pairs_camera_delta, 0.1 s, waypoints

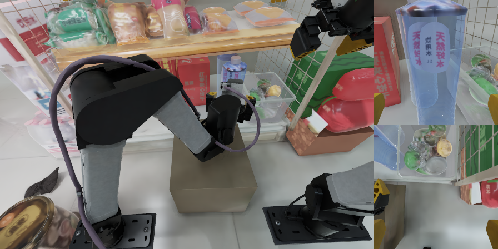R 316 -172 370, 6 31 95, 99 -9 -4, 94. L 149 -94 528, 30 -68 67, 95 16 -26, 94. Camera 481, -9 -71 -70

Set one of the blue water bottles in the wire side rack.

L: position x=+13 y=-30 z=+30 rotation rx=-0.2 ry=+0.1 rz=+0.2
